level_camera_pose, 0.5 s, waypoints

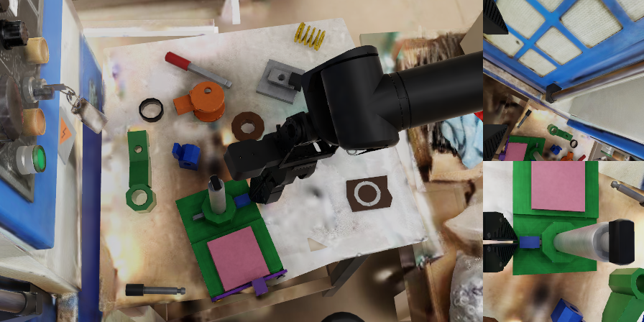R 32 1002 334, -29 95 -12, -37 1 93, 3. L -209 511 -73, -32 84 44, 81 0 59, 108. Camera 1039, 0 93 37, 100 0 0
R508750333471595488463501593003 L448628232468584544581500559108

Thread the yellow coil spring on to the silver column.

R515742344461592492472497596018
